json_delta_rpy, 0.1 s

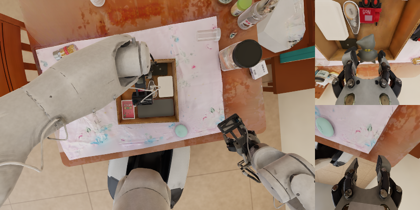R 316 -270 114, 12 12 -98, 71 -71 0, 54. L 479 122 89, -4 -1 -100, -27 96 0, 58. Camera 444 44 706, -13 -2 -99, 18 -98 0

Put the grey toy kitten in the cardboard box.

{"right": {"grip": 0.44}, "left": {"position": {"x": 0.2, "y": 0.2, "z": -8.5}, "grip": 0.15}}
